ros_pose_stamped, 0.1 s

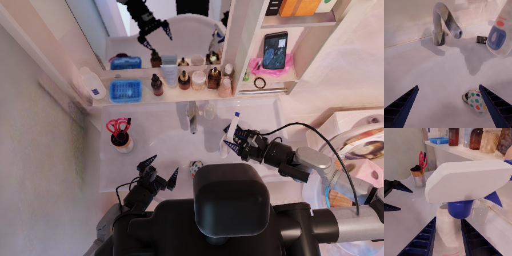R 339 -100 173, 49 84 -24, 86 -50 1, 40. L 278 145 62, 78 -55 -30, -57 -82 1, 102. Camera 13 59 1214, 33 -2 -94, -6 -100 0
right_pose: {position: {x: 0.3388, y: -0.1001, z: 0.1726}, orientation: {x: -0.682, y: -0.395, z: -0.535, w: 0.304}}
right_gripper: {position: 0.0397}
left_pose: {position: {x: 0.2779, y: 0.1448, z: 0.0620}, orientation: {x: 0.771, y: -0.238, z: 0.563, w: 0.180}}
left_gripper: {position: 0.1023}

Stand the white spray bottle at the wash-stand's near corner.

right_pose: {position: {x: 0.3362, y: -0.0822, z: 0.1728}, orientation: {x: -0.683, y: -0.391, z: -0.537, w: 0.305}}
right_gripper: {position: 0.0000}
left_pose: {position: {x: 0.2769, y: 0.1397, z: 0.0713}, orientation: {x: 0.754, y: -0.227, z: 0.589, w: 0.181}}
left_gripper: {position: 0.1026}
